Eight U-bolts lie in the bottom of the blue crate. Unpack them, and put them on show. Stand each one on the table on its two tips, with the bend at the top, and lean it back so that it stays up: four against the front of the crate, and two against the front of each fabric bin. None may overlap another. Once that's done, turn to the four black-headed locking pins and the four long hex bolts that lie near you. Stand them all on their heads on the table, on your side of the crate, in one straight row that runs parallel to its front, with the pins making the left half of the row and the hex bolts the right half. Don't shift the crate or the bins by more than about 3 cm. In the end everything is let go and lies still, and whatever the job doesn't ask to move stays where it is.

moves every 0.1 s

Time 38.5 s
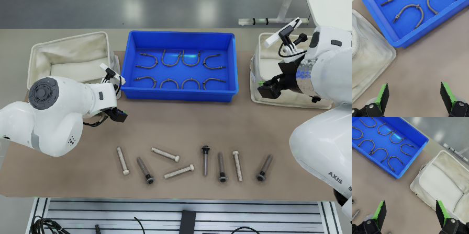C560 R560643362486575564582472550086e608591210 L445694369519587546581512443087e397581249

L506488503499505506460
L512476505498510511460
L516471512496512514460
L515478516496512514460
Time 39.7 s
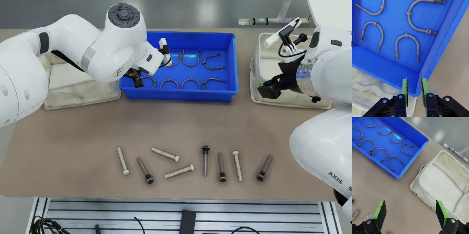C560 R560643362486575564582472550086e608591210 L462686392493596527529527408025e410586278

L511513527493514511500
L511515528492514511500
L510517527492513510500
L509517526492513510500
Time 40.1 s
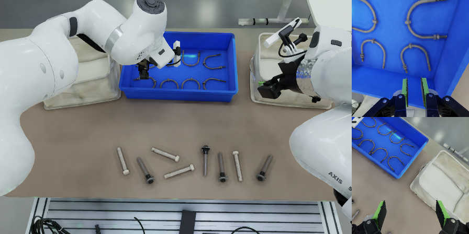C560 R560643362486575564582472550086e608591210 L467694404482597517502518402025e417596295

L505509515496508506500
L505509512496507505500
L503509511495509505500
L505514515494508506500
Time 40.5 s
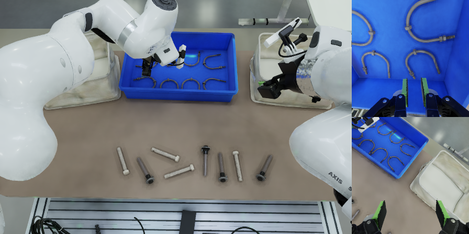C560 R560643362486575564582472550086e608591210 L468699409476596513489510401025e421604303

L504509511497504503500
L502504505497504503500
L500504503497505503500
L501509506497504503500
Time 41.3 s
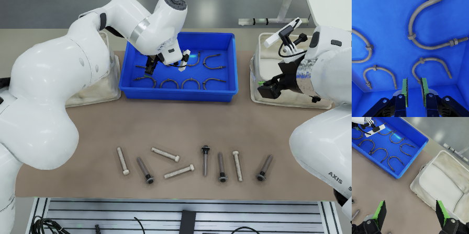C560 R560643362486575564582472550086e608591210 L470705414471595508477502403025e426613310

L501505504498503502500
L500502502
hold
hold
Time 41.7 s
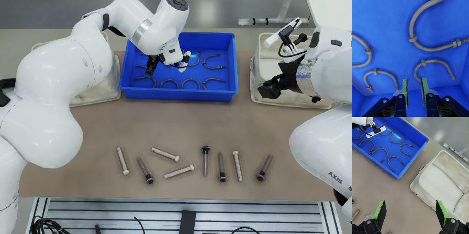C560 R560643362486575564582472550086e608591210 L470706414470595507476500403025e427615311

hold
L497504500500499500500
L494508500
L493510500500498500500
L497506501
L499504501
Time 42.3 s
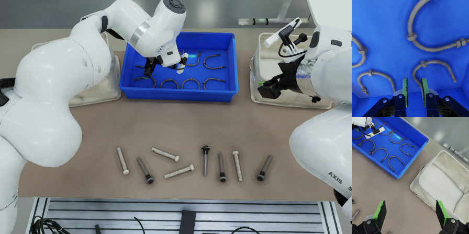C560 R560643362486575564582472550086e608591210 L468709414470595507477500403025e426615312

L498505501
L497507502
L498506501
L500505501
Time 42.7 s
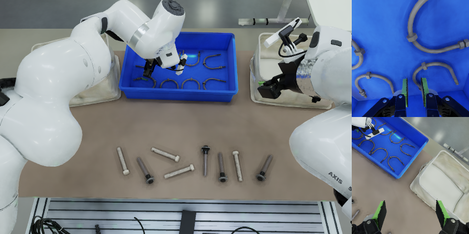C560 R560643362486575564582472550086e608591210 L467711414470595507477500403025e426616312

L500504501501500500475
L500504501501500500475
L500503500500500500477
L500502501500500500488
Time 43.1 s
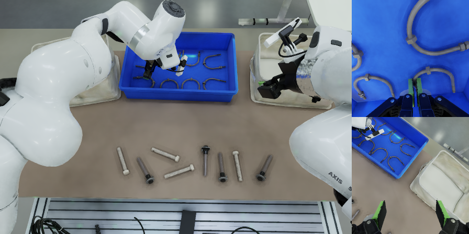C560 R560643362486575564582472550086e608591210 L467711414469595507477500403006e426616312

L500502502500500500493
L500502502500500500494
L500502502500500500494
L500502502
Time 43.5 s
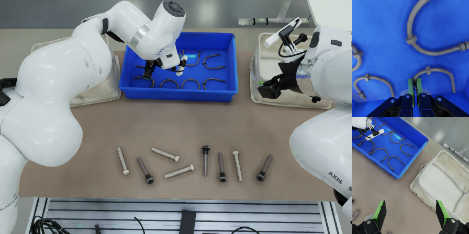C560 R560643362486575564582472550086e608591210 L467711414469595507477499403006e426616312

L500502502
L500502501
L500492501
L500481501
L504465503504497499494
L508456503507494498494
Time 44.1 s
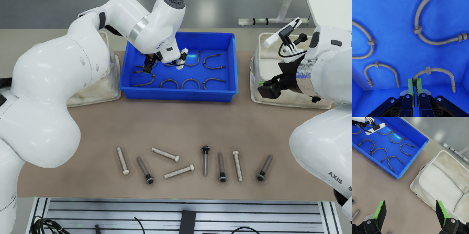C560 R560643362486575564582472550086e608591210 L468702416471595510480504402006e426613310

L511459500511491497494
L510465497513489497494
L511469493515489496494
L513469490515488496494
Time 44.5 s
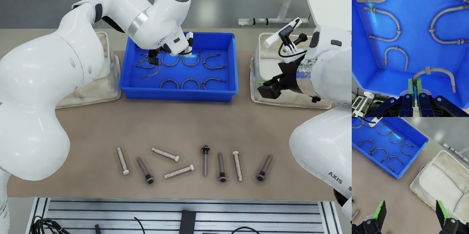C560 R560643362486575564582472550086e608591210 L474687416473593524497524403006e425605302

L515473484515488495494
L517477482515489495494
L518483477515490494494
L518485476515489493494
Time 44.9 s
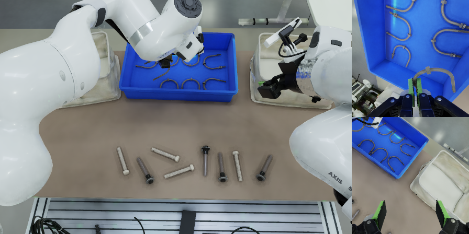C560 R560643362486575564582472550086e608591210 L481679410475589538513542410006e424598293

L520491474514489492494
L520494473514490492494
L520498473515490492494
L520500473515490491494
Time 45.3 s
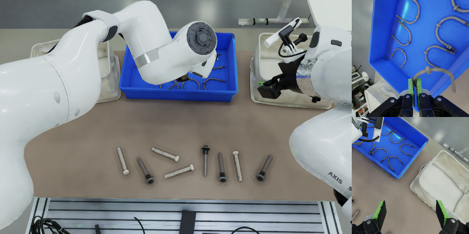C560 R560643362486575564582472550086e608591210 L490676399479583552532556424006e423592284

L521503475514490490494
L521505476514491490494
L521508477514491490494
L522510477515491489494
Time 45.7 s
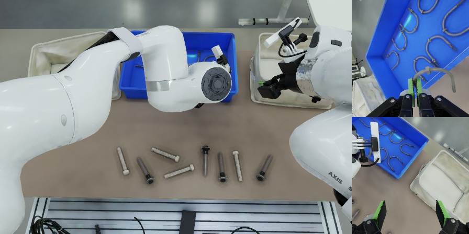C560 R560643362486575564582472550086e608591210 L502679388482572567553564445006e424590278

L522512481514492489494
L523514482514492489494
L524517486514492488494
L524517488514493487494
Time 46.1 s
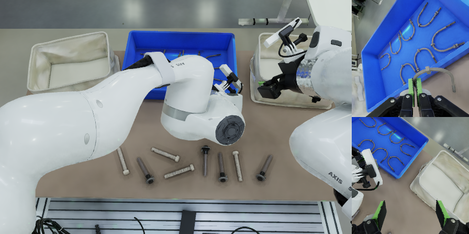C560 R560643362486575564582472550086e608591210 L512686380486560578569563464006e429592277

L514510494508496493494
L510508498507497494494
L512508499508496491494
L516514496509497492494
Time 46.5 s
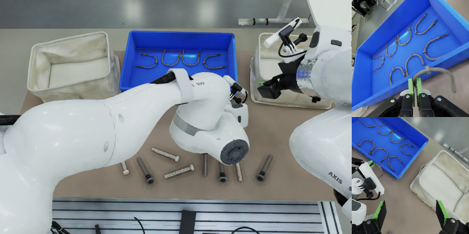C560 R560643362486575564582472550086e608591210 L518691379488553584578558475006e434595278

L509509497505498496494
L506502502505498496494
L505503503504498495494
L508507501505498496494
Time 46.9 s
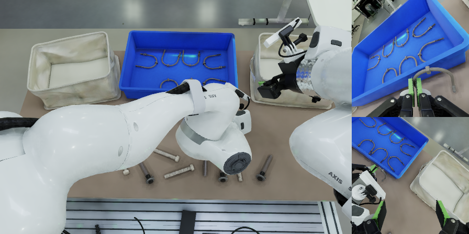C560 R560643362486575564582472550086e608591210 L521695379489548587582554480006e438598279

L507505501504498497494
L505502502504499497494
L504503501503499496494
L504503501503499497494
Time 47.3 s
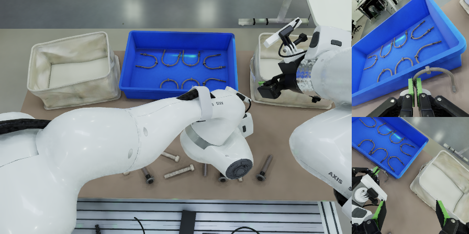C560 R560643362486575564582472550086e608591210 L523697379489545589585551484006e441600280

L505503500503499497494
L503500501502499498494
hold
L500497501
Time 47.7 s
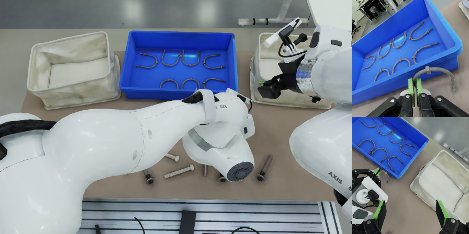C560 R560643362486575564582472550086e608591210 L524698379490544589586550486006e442601280

hold
hold
hold
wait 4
L500502500500497495494
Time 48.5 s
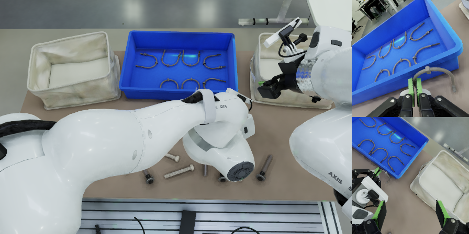C560 R560643362486575564582472550086e608591210 L524697379489544589587548487006e442601280

L500503501500495491494
L501504503500494490494
L502505504500494489494
L502506503500496493494
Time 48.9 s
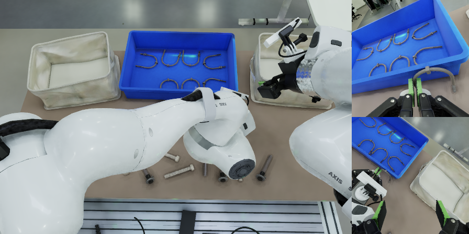C560 R560643362486575564582472550086e608591210 L524699380488545589593536494006e443602281

L502506502
L502505501
L502504501
L501504501
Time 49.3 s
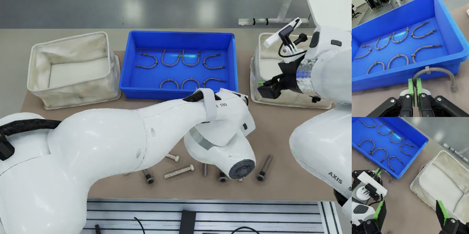C560 R560643362486575564582472550086e608591210 L524700380488545588594535495006e443602281

L501504501
L500500500
hold
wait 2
L500500500500500500514
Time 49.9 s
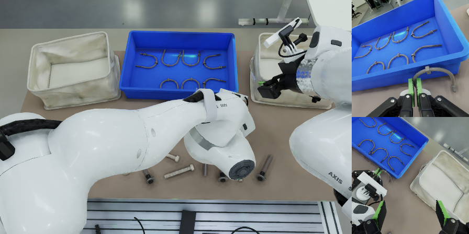C560 R560643362486575564582472550086e608591210 L524700380488545588594535495006e444603281

L500500500500500500511
L500500500500500500511
hold
hold
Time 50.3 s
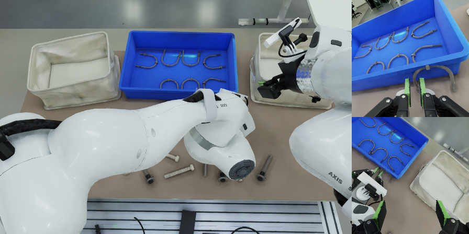C560 R560643362486575564582472550086e608591210 L524700380488545588594535495017e443602281

hold
L494483495498501501500
L487466490496502501500
L484462501490504501500
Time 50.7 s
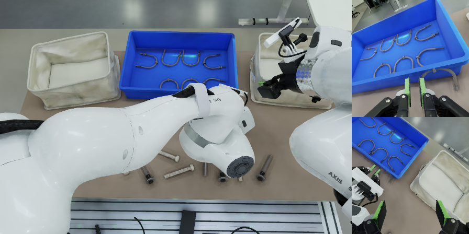C560 R560643362486575564582472550086e608591210 L522691378489548587593536492017e438598279

L484474515486506503500
L489492530485507503500
L494495530486508502500
L497498529487508501508
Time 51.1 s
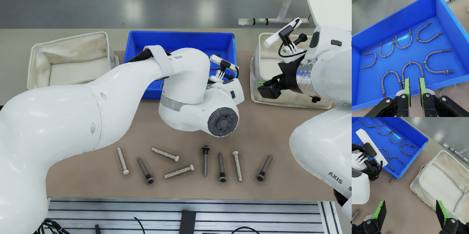C560 R560643362486575564582472550086e608591210 L517686389496564577590535475018e430594282

L497501531487508501508
L498506532487509501506
L499508531487509501500
L499508532488509500500
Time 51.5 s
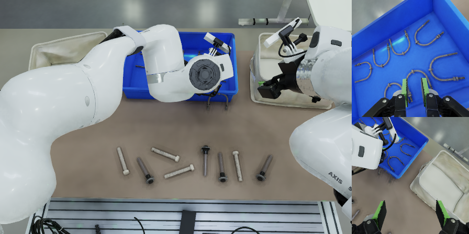C560 R560643362486575564582472550086e608591210 L514687400503575566586532460025e428597288

L500510531488509499500
L501512530488510498500
L501513530489511498500
L501514530489511497500
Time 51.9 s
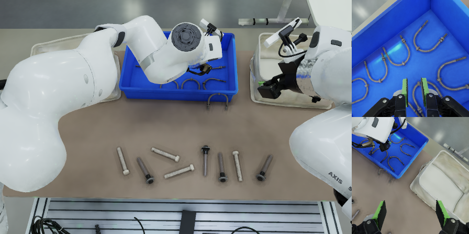C560 R560643362486575564582472550086e608591210 L513692413512585552580523444025e427603300

L502516528489510496500
L503516525490510496500
L504514520492509497500
L505511515494507497500
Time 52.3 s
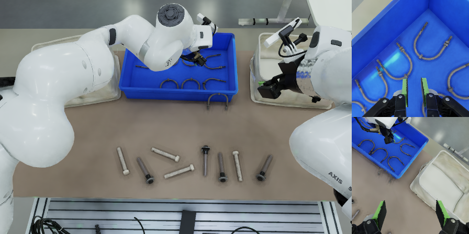C560 R560643362486575564582472550086e608591210 L513699423522590538572511432025e425614311

L503505509496504498500
L502504507497503498500
L503505506497503498500
L503507509497503498500
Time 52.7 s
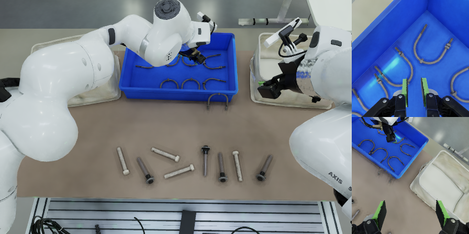C560 R560643362486575564582472550086e608591210 L514702427527591532568506427025e424619316

L502507508497503498500
L503504506497503499500
L503503505498503499500
L502504506498503498500
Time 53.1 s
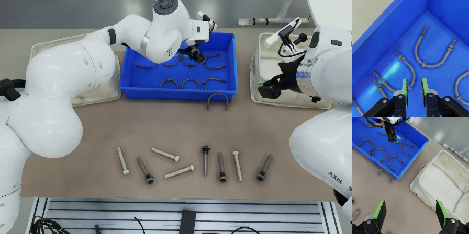C560 R560643362486575564582472550086e608591210 L515704429529591528566503424025e425624318

L502504505498502498500
L500502504
L501499502
hold
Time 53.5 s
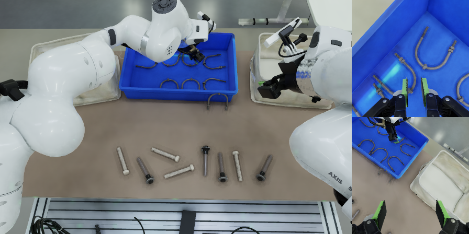C560 R560643362486575564582472550086e608591210 L515705430530591527565501424025e425626320

hold
hold
L502505501
L504510501499501499500
L505512501
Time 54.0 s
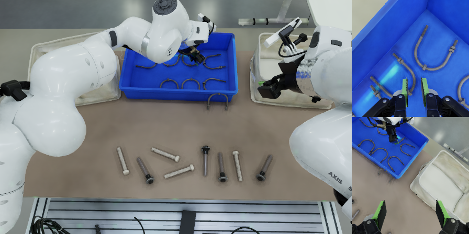C560 R560643362486575564582472550086e608591210 L516708430531592526564500423025e425628320

L503506502
L502503502
L502504502
L502506503
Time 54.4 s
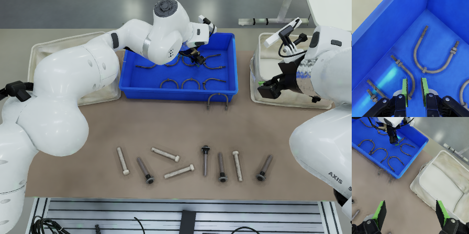C560 R560643362486575564582472550086e608591210 L517710430531592525564500423025e426630321

L502506503
L501504502
L500504501501500500475
L500504501501500500475
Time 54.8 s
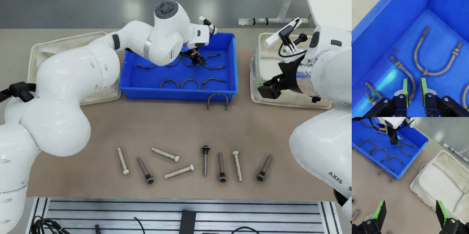C560 R560643362486575564582472550086e608591210 L517711431531591526564500423017e426631321

L500504500500500500478
L502503498500500500488
L502503498500500500495
L502503498500500500495
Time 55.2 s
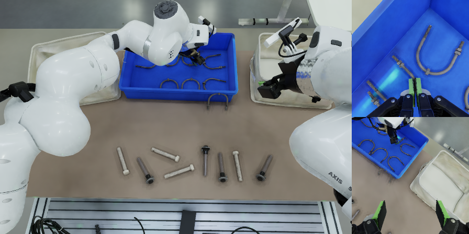C560 R560643362486575564582472550086e608591210 L516711431531591526564501423005e426631321

L502503498500500500495
L502503498
L502503498
L502503498
L502493498
L502482498
L496475492502507504495
L488475488505513509495
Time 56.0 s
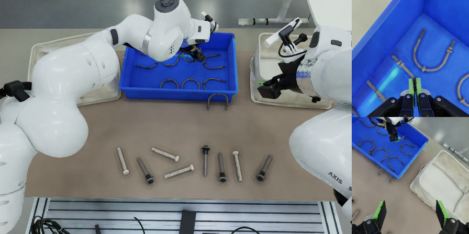C560 R560643362486575564582472550086e608591210 L516705430530592526561503420005e426628320

L484482483506514510495
L483485482506514510495
L482487481505515510495
L482487481505515510495
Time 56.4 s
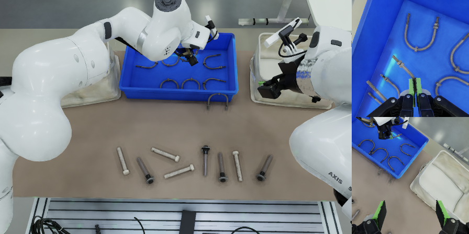C560 R560643362486575564582472550086e608591210 L509698422521594528537520409005e422615314

L481487481505515511495
L480488481505515511495
L480488481504515510495
L480489481504515510495
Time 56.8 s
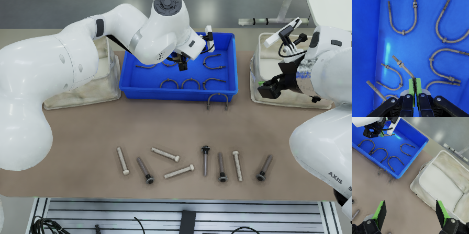C560 R560643362486575564582472550086e608591210 L501693415512594531511529405005e418606306

L480489481505514511495
L481490480505514511495
L480490480504515511495
L478490482503515511495
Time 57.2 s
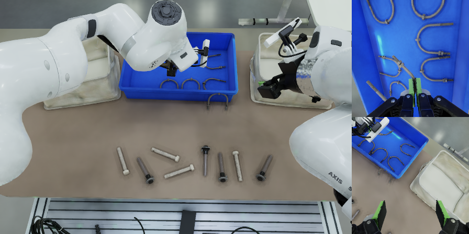C560 R560643362486575564582472550086e608591210 L494688407504594535485535407005e415598298

L478491483503515511495
L480491481504514511495
L479491482504514512495
L479492482504514512495
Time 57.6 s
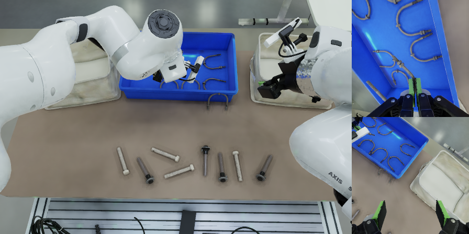C560 R560643362486575564582472550086e608591210 L485685399496592539459534415005e413591288

L479493483503514512495
L478493483503514512495
L478492483503514512495
L477493483503514512495
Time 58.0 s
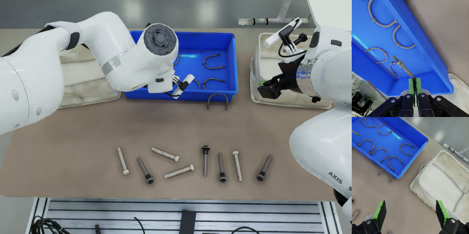C560 R560643362486575564582472550086e608591210 L476682392487589544436527428005e411587278

L477494484503514512495
L477495484503514512495
L477495484503513513495
L476496485503513513495
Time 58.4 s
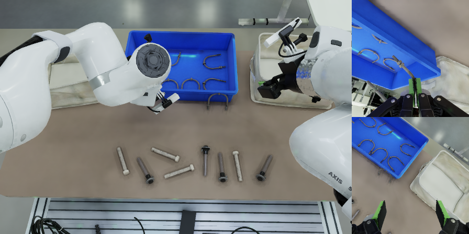C560 R560643362486575564582472550086e608591210 L467679385480584550419515443005e409583267

L476497486503513514495
L475498487503513514495
L475499488503512514495
L475500489503512513495
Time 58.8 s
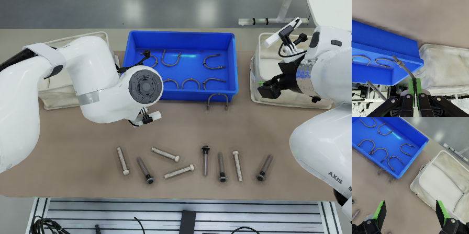C560 R560643362486575564582472550086e608591210 L457679380473577557408498460005e408582257

L474503491502512514495
L474504492502512515495
L474506494502511515495
L474508496503511515495
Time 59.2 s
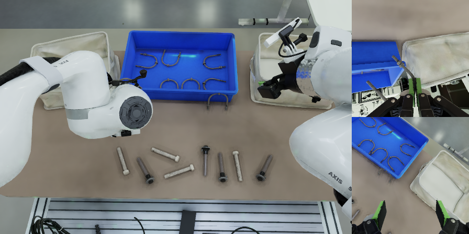C560 R560643362486575564582472550086e608591210 L448680377467570563406480474005e407581251

L475511498502511515495
L476512500502511515495
L478513503502510516495
L478514504502509516495
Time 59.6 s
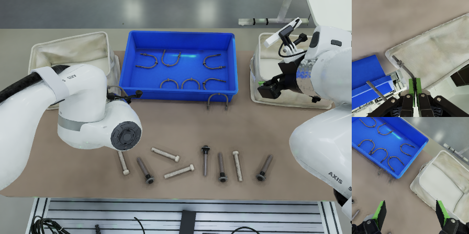C560 R560643362486575564582472550086e608591210 L436686377462559571411455490005e407582251

L483516505502508515495
L486514505501507512495
L489511505501505510495
L494505503501502505495
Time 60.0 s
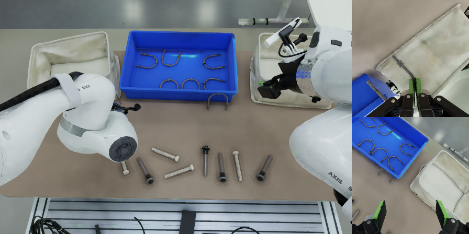C560 R560643362486575564582472550086e608591210 L431691378459552575419441496005e407582255

L496505503501502504495
L496505503501503505495
L494507503500502506495
L496507502500502505495
